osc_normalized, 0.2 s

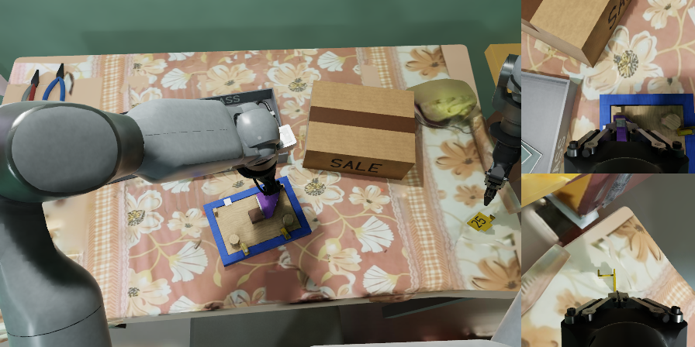R 399 -491 78, -46 -4 -89, -70 63 34, 0. L 458 -19 58, 7 -20 -98, -95 -33 0, 14. Camera 117 26 916, 41 -1 -91, -4 -100 0

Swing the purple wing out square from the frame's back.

[0.000, 0.000, 0.000, 0.000, 0.000, 0.000, 1.00, -0.015, 0.028, 0.043, -0.070, -0.025, -0.003, 0.82]
